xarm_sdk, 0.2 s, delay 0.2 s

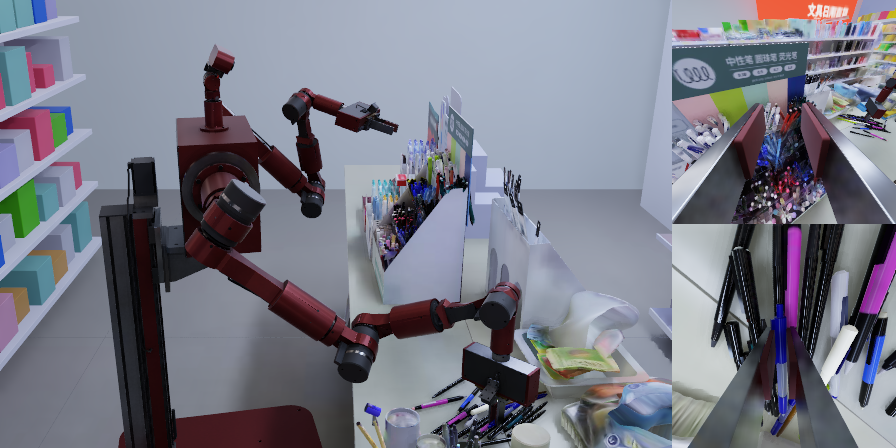R 570 -555 25, 1 0 -100, -56 83 0, 9. L 553 244 478, 78 -57 -24, -59 -81 0, 30. Base. Camera -43 -1800 958, 19 92 -34, 98 -21 0
right.set_servo_cartesian([570.1, -554.8, 25.4, -179.7, 0.5, -146.1])
right.set_gripper_position(81)
left.set_servo_cartesian([553.2, 244.1, 478.4, -179.9, -75.9, -36.3])
left.set_gripper_position(274)
base.move(0.0, 0.0, 0.0)

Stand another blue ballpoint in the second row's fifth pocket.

right.set_servo_cartesian([544.9, -569.4, 78.9, -180.3, -8.4, -145.3])
right.set_gripper_position(6)
left.set_servo_cartesian([553.2, 244.1, 478.3, -179.9, -76.0, -36.4])
left.set_gripper_position(271)
